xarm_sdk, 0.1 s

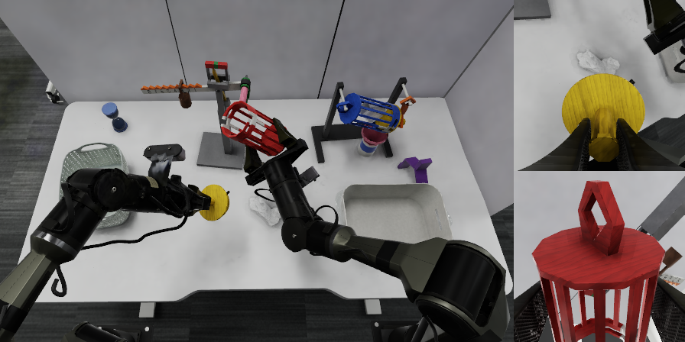R 388 -6 265, 95 31 -1, -24 73 -64, 71. L 251 118 250, 25 -50 -83, -34 -85 42, 17. Camera -1 11 857, 46 0 -89, -1 -100 0
right.set_servo_cartesian([388.2, -5.6, 264.9, -90.8, 50.4, -72.8])
right.set_gripper_position(604)
left.set_servo_cartesian([250.6, 118.5, 249.6, 153.4, -22.1, -11.0])
left.set_gripper_position(147)

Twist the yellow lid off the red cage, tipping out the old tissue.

right.set_servo_cartesian([389.1, -36.5, 258.9, -100.2, 56.5, -82.7])
right.set_gripper_position(261)
left.set_servo_cartesian([250.1, 119.5, 214.4, 159.6, -17.2, -14.4])
left.set_gripper_position(0)
